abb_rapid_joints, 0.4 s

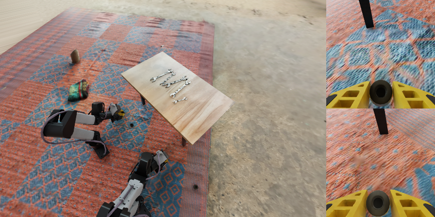R joints 30 69 9 20 27 22, 274 -144 59, 83 -4 -56, -7 -100 -4, 23. L joints 44 75 8 24 45 38, 255 303 55, 86 -16 -48, -22 -97 -7, 23. Camera 148 -276 909, 36 40 -84, 75 -67 0
T_ROB_R: MoveAbsJ [30.4,68.6,9.3,20.4,27.3,22.3], vmax, fine, tool0;
T_ROB_R: g_MoveTo 22.7;
T_ROB_L: MoveAbsJ [44.0,74.8,7.6,23.8,45.4,38.2], vmax, fine, tool0;
T_ROB_L: g_MoveTo 23.3;

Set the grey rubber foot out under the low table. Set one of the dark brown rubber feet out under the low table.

T_ROB_R: MoveAbsJ [11.0,77.0,14.1,27.5,4.0,1.9], vmax, fine, tool0;
T_ROB_R: g_MoveTo 12.0;
T_ROB_L: MoveAbsJ [24.4,80.7,9.6,36.5,24.3,17.8], vmax, fine, tool0;
T_ROB_L: g_MoveTo 12.4;
